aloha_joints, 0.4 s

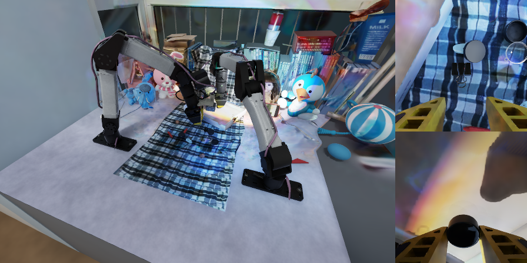R joints 37 146 141 -85 0 -75, 390 -52 53, -1 -2 -100, 93 36 -2, 31. L joints -55 104 72 -39 9 23, 203 -3 63, 5 -35 -94, -99 -17 1, 41. Camera -417 -215 532, 73 26 -63, 33 -94 -1
[-0.968, 1.815, 1.251, -0.684, 0.157, 0.401, 0.43, 0.643, 2.554, 2.459, -1.492, 0.006, -1.305, 0.32]

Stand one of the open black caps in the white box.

[-0.979, 1.932, 1.236, -0.538, 0.154, 0.412, 0.43, 0.644, 2.535, 2.323, -1.371, 0.007, -1.301, 0.21]
